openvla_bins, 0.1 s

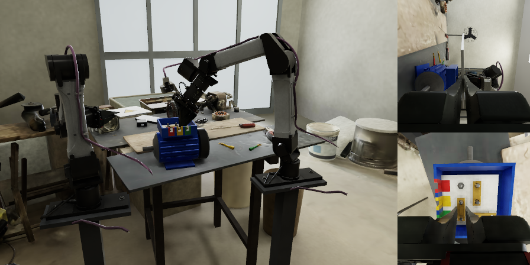R -64 -28 1106, -61 78 8, -25 -29 92, 15. L -312 -71 1124, 57 -26 78, -1 -95 -30, 4. Camera 484, 0 -95 -32

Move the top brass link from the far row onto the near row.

128 127 128 129 128 128 0 128 128 128 128 128 128 0
